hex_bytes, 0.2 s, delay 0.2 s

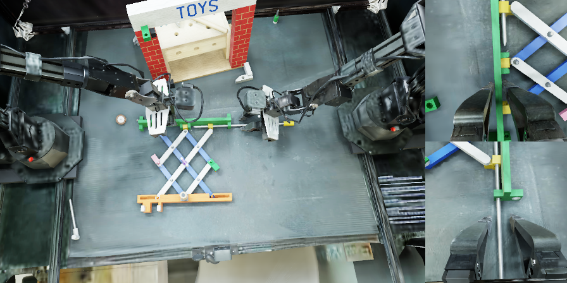R 78 802 326, -71 71 -2, -3 -1 100, 24. L -121 783 328, 34 94 1, 3 0 -100, 9. Camera 818, -1 95 32, 100 1 0

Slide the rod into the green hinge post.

7DA8087918008008009A3800800800800800800FFF
